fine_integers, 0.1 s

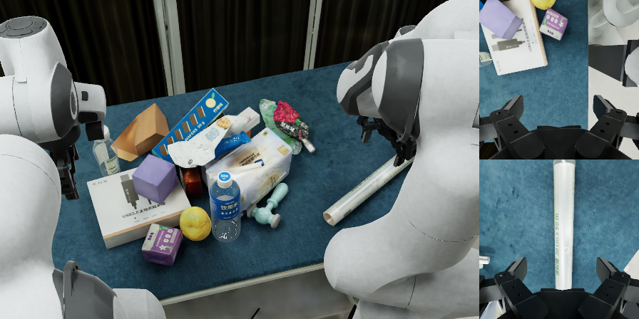R 399 -395 130, -1 3 -100, -87 -49 0, 85. L 323 252 306, -3 0 -100, -100 2 3, 85. Camera -374 90 1158, 62 -13 -78, -20 -98 0
39860,-39451,13038,-26989,15737,374,8478,32262,25214,30622,21842,-22305,-374,8494

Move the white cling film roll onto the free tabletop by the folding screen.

39067,-38899,13849,-26924,15765,498,8467,32258,25214,30617,21841,-22303,-375,8494
